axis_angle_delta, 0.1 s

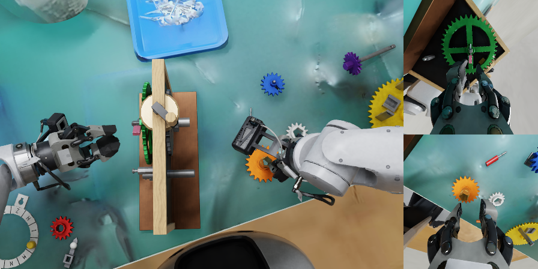R 290 -182 73, 17 14 -97, 67 -74 1, 40. L 421 130 150, 6 -97 -22, 69 -12 72, 17. Camera 233 5 946, 17 -5 -98, -30 -96 0

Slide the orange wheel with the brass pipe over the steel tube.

right position: -0.7 1.1 -0.1; rotation: 0.74 -0.51 0.45 2.0; gripper: 4.1
left position: 0.0 0.0 0.0; gripper: 1.7
